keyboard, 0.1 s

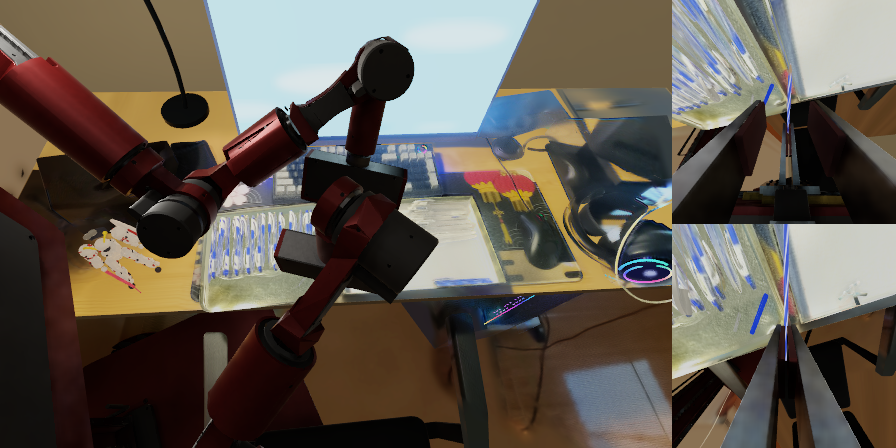R 18 541 197, 2 99 10, 97 0 -23, 1. L 33 516 270, -12 88 -47, 97 0 -23, 34. Camera 614, 3 86 50, 100 -4 0

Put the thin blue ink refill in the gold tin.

R> x1 L> f2 s1 x1
